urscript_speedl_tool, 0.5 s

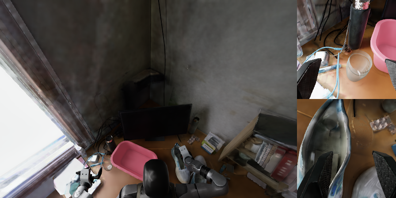R 266 969 381, 6 72 69, 90 -34 28, 47. L -347 897 260, 7 42 90, 100 -5 -6, 82. Camera 1110, 0 71 70, 100 0 0

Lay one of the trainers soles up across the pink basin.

speedl(in_tool([-0.004, -0.014, -0.004, -0.06, -0.04, 0.02]), a=5) # right
rq_move(112) # right
speedl(in_tool([0.003, -0.012, -0.002, 0.03, 0.02, -0.02]), a=5) # left
rq_move(0) # left
